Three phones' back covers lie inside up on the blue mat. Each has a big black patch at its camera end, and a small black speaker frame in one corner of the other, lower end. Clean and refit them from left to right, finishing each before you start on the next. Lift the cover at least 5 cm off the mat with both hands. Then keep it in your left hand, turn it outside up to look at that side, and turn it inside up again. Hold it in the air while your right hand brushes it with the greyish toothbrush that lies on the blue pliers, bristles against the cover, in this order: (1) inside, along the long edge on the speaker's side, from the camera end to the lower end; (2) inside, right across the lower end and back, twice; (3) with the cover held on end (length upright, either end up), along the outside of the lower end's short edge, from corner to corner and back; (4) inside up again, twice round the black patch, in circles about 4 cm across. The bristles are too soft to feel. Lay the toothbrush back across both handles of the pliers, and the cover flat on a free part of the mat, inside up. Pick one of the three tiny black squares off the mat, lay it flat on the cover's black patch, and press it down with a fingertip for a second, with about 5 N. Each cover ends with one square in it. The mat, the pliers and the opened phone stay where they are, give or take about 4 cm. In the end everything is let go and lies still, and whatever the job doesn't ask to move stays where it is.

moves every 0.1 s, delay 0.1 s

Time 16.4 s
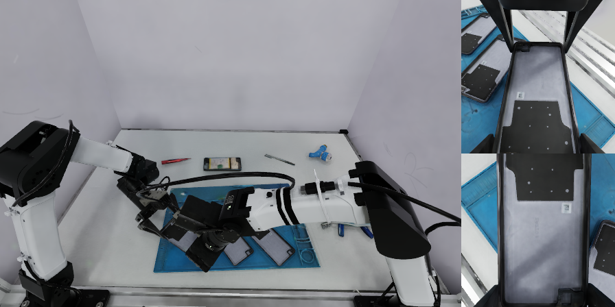C540 R483648326470593521554499584074 L461650341573551455447500415074

R496486501501499504500 L498486497
R496490501501499503500 L498492498
R497494501 L499496499
R497497502
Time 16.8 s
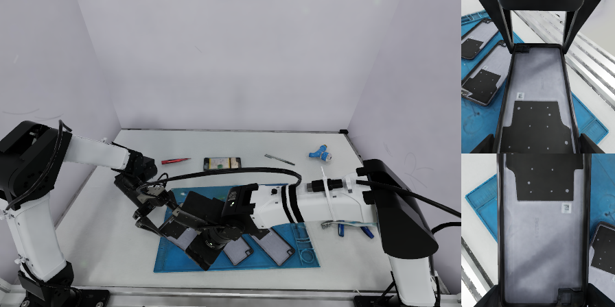C540 R483645325467592520553500585074 L461646340573551455448499415074

R497498502
R498498502
R498499502
R498499502
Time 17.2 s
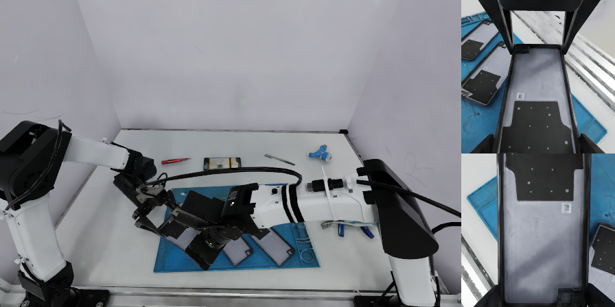C540 R483644325467592520553500585074 L460646340574550455448500415074

R498499502
R498499502
R498499502
R498499501
R498499501
R498499501
R498499501
R498499501
R498499501500500501516 L501501500500499500490
R499499501500500501516
R498499501500501501513
R492497502500502504500 L502501497
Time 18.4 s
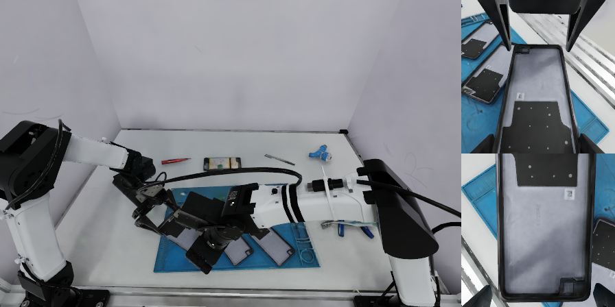C540 R485645325470593520552499585088 L460646341575550456449500414073

R491496503501502505500 L502501496
R491496503501502505500 L502500496
R503490496500502503500 L501500496
R517484489500502501500 L501500496
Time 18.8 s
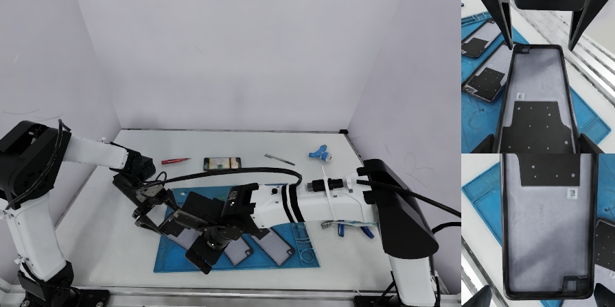C540 R484645325469593520552499586089 L460646341575550457450500414073

R529480484500503499500 L501499497
R534476479500502499500 L507500512506500498490
R535477479500501499500 L514502527512498496490
R534484481 L517502536515496495490
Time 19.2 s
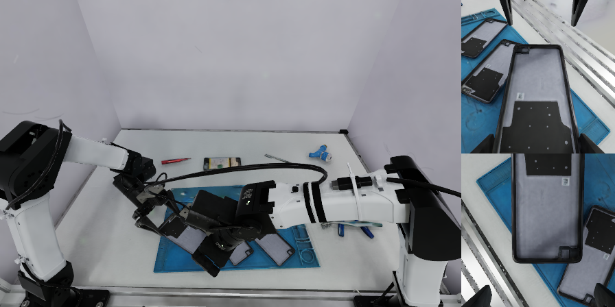C540 R490638320467592520551500586089 L461647341575550457450501414073

R537493482500498496500 L521499546518495494490
R539498481500496496500 L523496550520494493490
R541503481500495495500 L523495551520495492490
R543503489500493496500 L524492551520494492490
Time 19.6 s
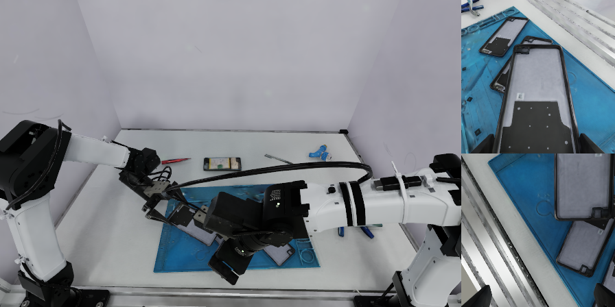C540 R500633314466592518549501587089 L465647352579553468454516413073

R543503498500491496500 L524488552520494491490
R543505504499490495500 L524486551519494491490
R541505509498489496500 L524482551519495490490
R541506513498490495500 L525478551519495490490
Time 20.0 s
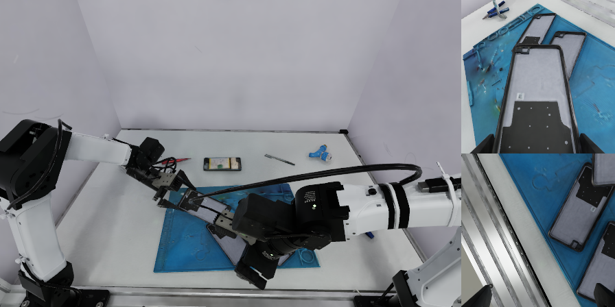C540 R512631313465592517543500590089 L471644364584551480460533415073

R542508513498489494500 L524476549519495489490
R542508511498489494500 L524471547520495488490
R543509510497488494500 L524468546520495488490
R543510509497488494500 L524465545520495487490
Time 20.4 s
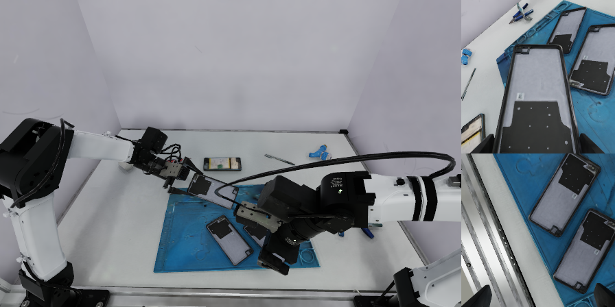C540 R524630318465593515537499593089 L477639375589546492467549419073

R543509509496488495460 L524460544520495486490
R543509509496488495460 L522457542520495486490
R541510507496488495460 L521456539520496486490
R541511506496487495481 L520452537520496485490
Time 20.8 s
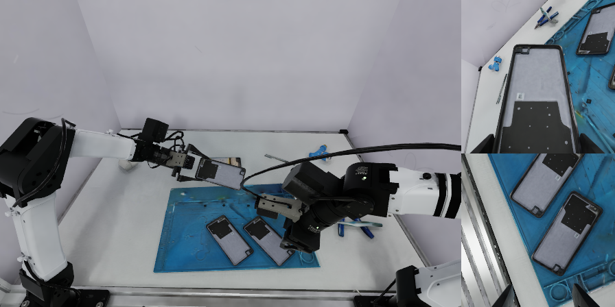C540 R536629324465593513532498595048 L483630385593536502476563426073

R541511505495486495486 L520449534520497485490
R539512505495486496500 L518449531520497485490
R540512505495486496500 L517446528520497484490
R539512504495486497500 L516443525521497484490
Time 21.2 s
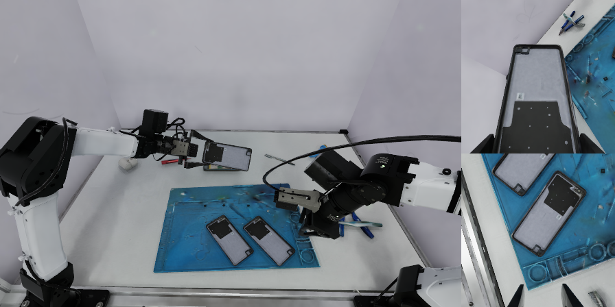C540 R548629330466593511526497597032 L488619392597524508486575436073

R537512503494486497500 L514444523520497484490
R537514504494487497500 L513441520521498483490
R537515505493487498500 L511439517521498483490
R535517504492488498500 L509441514520498483490
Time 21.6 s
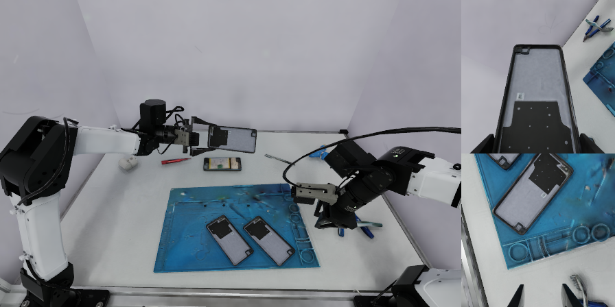C540 R560630336468594510520496598032 L491606396599510510497585447073

R535516506492488498500 L508439510520498483490
R534515507493488499500 L506437506520498482490
R531512507494489500500 L504441505519498482490
R532510509494490501500 L502440501519498482490
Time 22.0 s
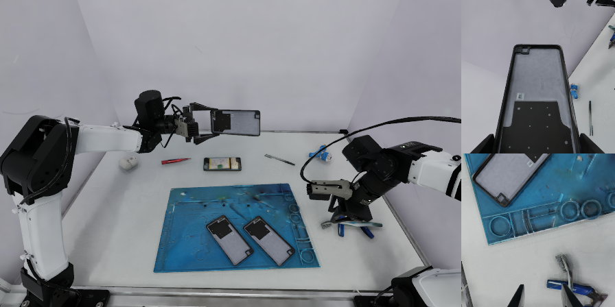C540 R573633342470595507516497599032 L494592397600495508508591460073

R531509510494489502500 L500440498519499481490
R529507510494490502500 L499443497518499482490
R530506513496490502500 L497442493519499481490
R528505512497490503500 L496446490518499481490
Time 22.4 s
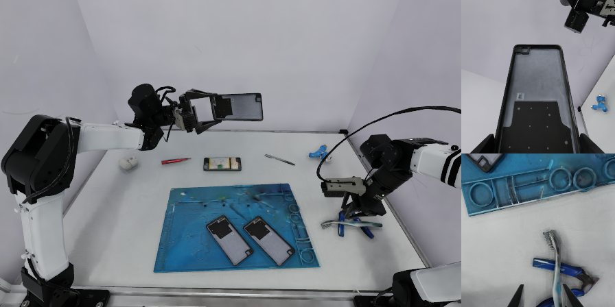C540 R585636347472596504512499599032 L495578395598482503519594472073

R527506513497491503500 L494450489516499482490
R518505508496492503500 L495458492513499485490
R509508503496492504500 L494463493511499486490
R504510500496493504500 L494467494510499487490
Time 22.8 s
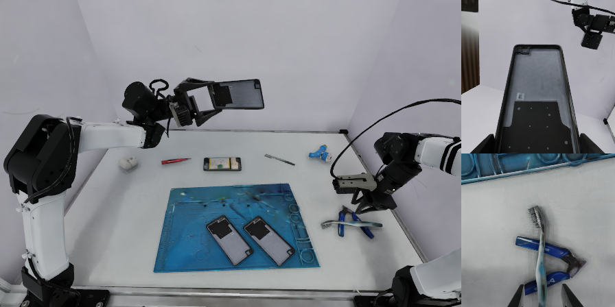C540 R594638352473596504507498600032 L494568390596471496528595484073

R503512499495495504500 L494471495509498487490
R503513499495497504500 L494473496508498488490
R501512499495497503500 L495475498507498489490
R501511498496498503500 L495477499506497489490
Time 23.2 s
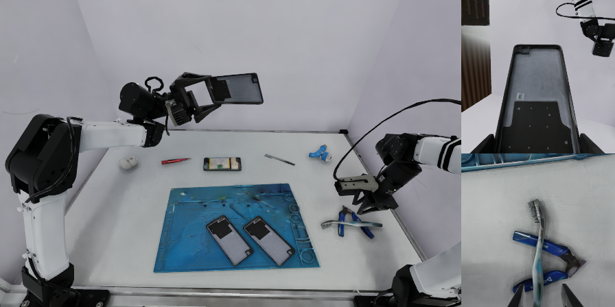C540 R596640352473596502502499600032 L493563387594466491533594490073

R501512497495498503500 L495478500505497490490
R501513497495499503500 L496480500504497490490
R501514495494499503500 L495479501504497490490
R500513494494499503500 L496480502503497491490
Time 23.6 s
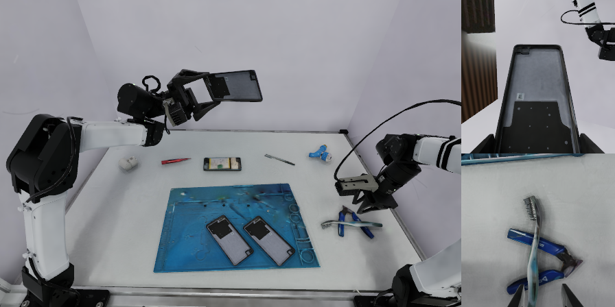C540 R597641354473596503501497600032 L493560385592463488536593493073

R500512493494500503500 L496482504524488489490
R499511491493500503500 L497486506544478487490
R499511490493500504500 L497487506562469485490
R498511490492500504500 L498489507572464483490
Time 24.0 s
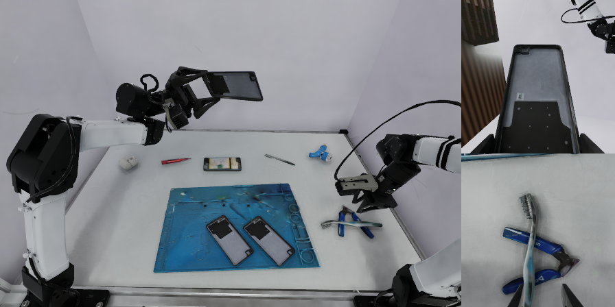C540 R597642355473596504500496600032 L492558384592462486540591515073

R498511489492500504500 L498489508577462483490
R496509490493500503500 L498489508580461482490
R496505491495500503500 L498489508560469485490
R496500495498500502500 L497489508540478488490
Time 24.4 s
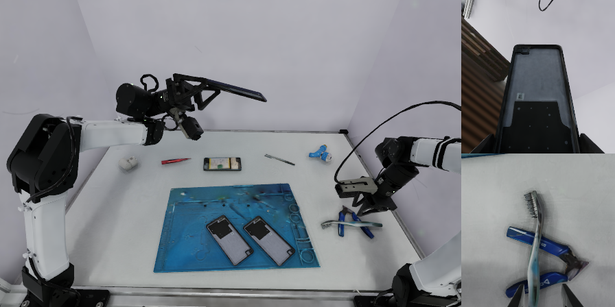C540 R598645353472596499500501600032 L492557383592463485534555576073

R497499497 L497488508522486490490
R498499498 L497488508512491491490
R499499498 L497488507507493492490
L497488507505494492490
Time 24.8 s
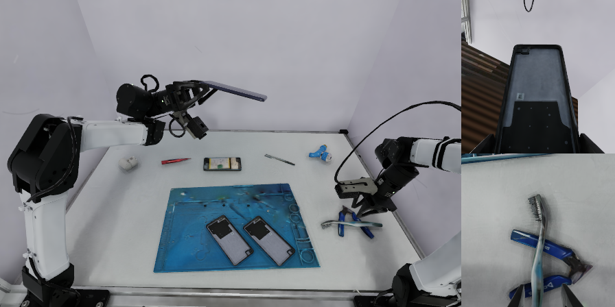C540 R597644353471596498500502600032 L492557383592463485528534590073

L497488507503494493490
L497489507501495493490
L497491506499496495490
L498494505499497496490
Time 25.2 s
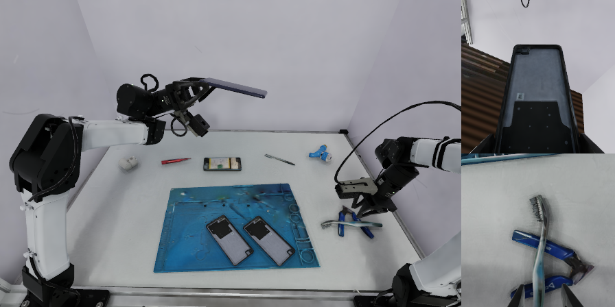C540 R597644352471596498500502600032 L491555384591461486526528592073

L499497504498499498490
L500498502
hold
hold
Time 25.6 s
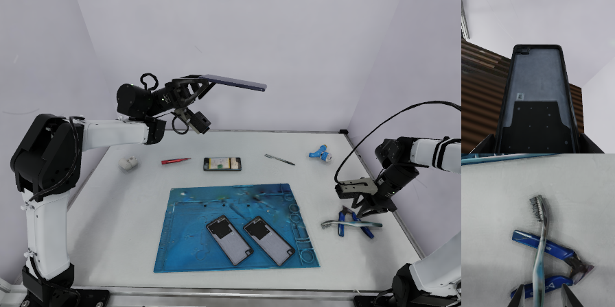C540 R597644352471596498500502600032 L491554385590458488525528593073

hold
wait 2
R502513502501500500500
R503523503502500501500
R505530504503501501500
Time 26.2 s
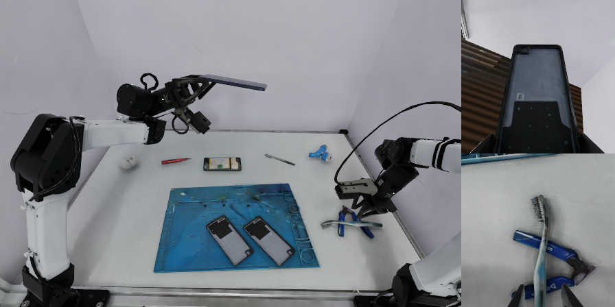C540 R597646351470595497500503600032 L491554385590457488525528592073

R506529508504501501500
R505521511505501500500
R503517512505500500500
R502515511504500500500
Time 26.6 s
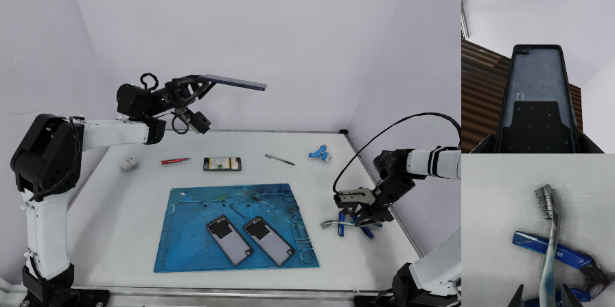C540 R598653350470595498502503600032 L491554385590457488525529592073

R501515508
R501515506
R501512504
R501511502500500501500
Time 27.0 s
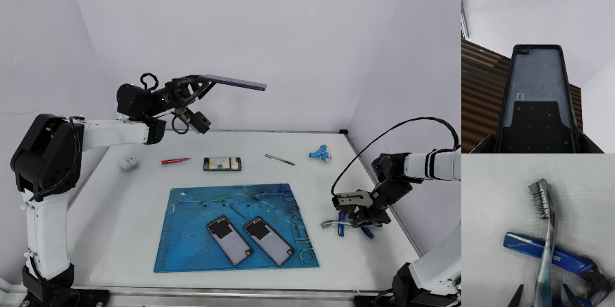C540 R598657351470596499501501600032 L491554385590457488525529592073

R500511500
R500511500498500501500
R500508501
R501506503
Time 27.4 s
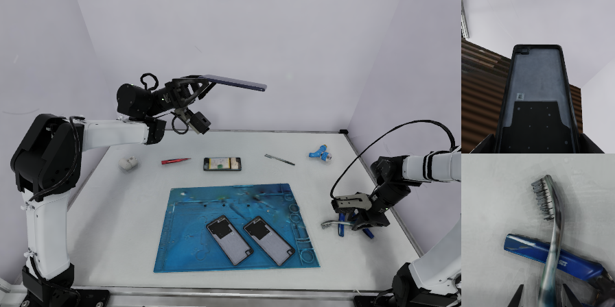C540 R598659350470595498502503600032 L491554385590458488526529592073

R501504503
R501503504
R501503504
R501503503
R501502503
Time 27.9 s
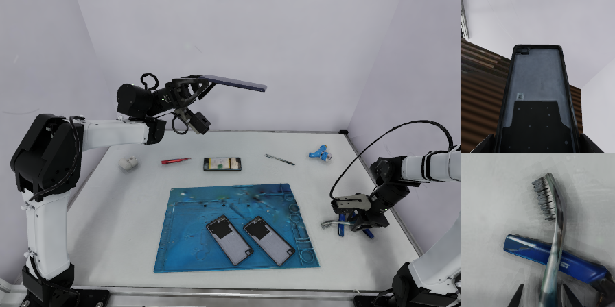C540 R598660350470595497502503600032 L491554385590458488526529592073

R501501503
R500500503
R500499502
R500499502
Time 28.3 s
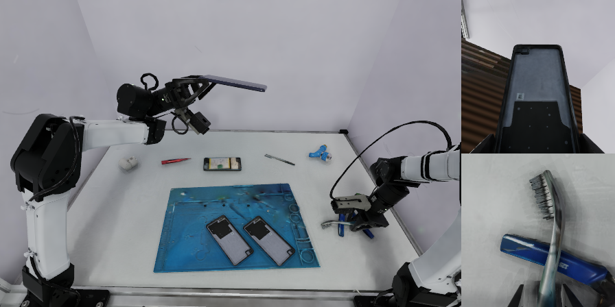C540 R598660351470595497502503600032 L491554385590458488526529592073

hold
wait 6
R500499501501500500475 L499500500479510502490
R500499502501500500475 L500500500458520505490
R500499501501500500485 L500500500440529507490
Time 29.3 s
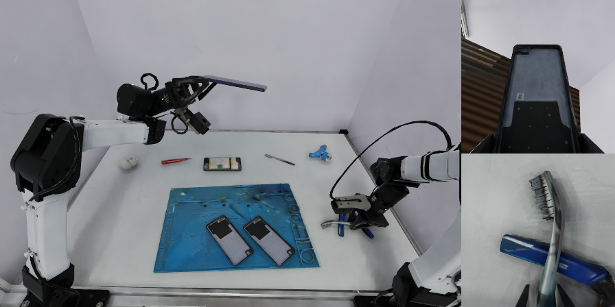C540 R598661351470595497501503600019 L491554385590458488528536589073

R500499501501500500493 L500500500430533508490
R500499501500500500493 L500500500424536509490
R500499501500500500493 L499500500422537509490
R500488501 L499500500420538510490
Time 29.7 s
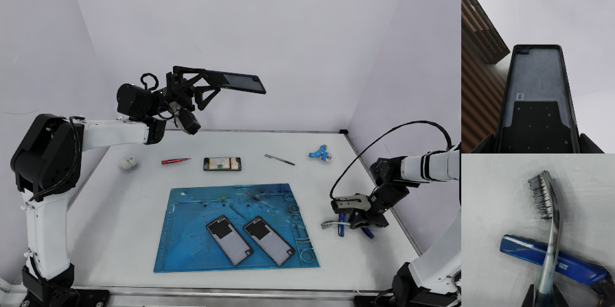C540 R598660351470595497501503600015 L492555385590457489543580542073

R500478500501499500490 L500500500419538510490
R500464500506495498490 L500500500423537509490
R499454497511492497490 L499500500426535509490
R499457495512491497490 L499500500439529507490
